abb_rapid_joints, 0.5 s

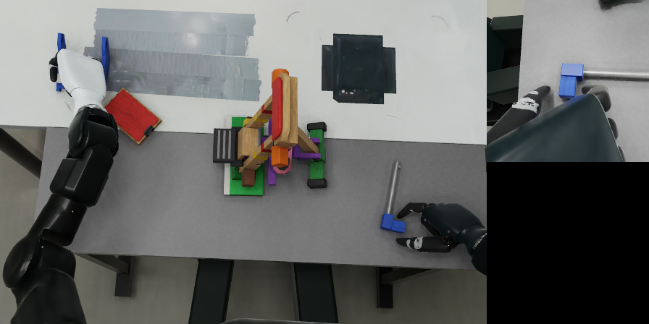R joints -11 -61 29 -18 -3 18 25, 319 -262 8, -3 72 -69, 98 -11 -16, 38, tips -10 65 197, -4 119 196, -15 81 136, -37 91 130, -58 103 126. L joints -41 30 -29 28 92 14 -32, 597 364 18, 33 26 -91, 94 -3 33, 42, tips 16 50 189, 26 144 188, 33 95 136, 54 101 128, 77 112 122. Camera 129 26 1140, 26 1 -96, 3 -100 0
T_ROB_R: MoveAbsJ [-11.0,-60.6,29.4,-17.6,-2.7,18.5,24.9], vmax, fine, tool0;
T_ROB_R: g_MoveTo 38.5;
T_ROB_R: Set_thumb [-10.4,64.5,197.2];
T_ROB_R: Set_index [-4.3,119.2,195.8];
T_ROB_R: Set_middle [-15.0,80.9,136.0];
T_ROB_R: Set_ring [-36.7,90.7,129.6];
T_ROB_R: Set_little [-57.8,103.0,125.8];
T_ROB_L: MoveAbsJ [-41.2,30.5,-29.0,28.0,92.4,13.7,-31.8], vmax, fine, tool0;
T_ROB_L: g_MoveTo 42.5;
T_ROB_L: Set_thumb [16.1,49.8,188.8];
T_ROB_L: Set_index [26.0,144.3,188.0];
T_ROB_L: Set_middle [32.6,94.6,135.6];
T_ROB_L: Set_ring [54.4,101.1,127.6];
T_ROB_L: Set_little [76.6,111.8,121.9];

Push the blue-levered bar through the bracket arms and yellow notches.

T_ROB_R: MoveAbsJ [-10.7,-60.4,29.4,-18.0,-3.0,18.9,24.0], vmax, fine, tool0;
T_ROB_R: g_MoveTo 0.0;
T_ROB_R: Set_thumb [-12.0,75.0,195.8];
T_ROB_R: Set_index [-5.3,113.1,194.2];
T_ROB_L: MoveAbsJ [-40.8,29.8,-27.5,28.1,93.1,13.1,-31.6], vmax, fine, tool0;
T_ROB_L: g_MoveTo 1.0;
T_ROB_L: Set_thumb [16.5,51.7,189.8];
T_ROB_L: Set_index [26.2,143.0,187.9];
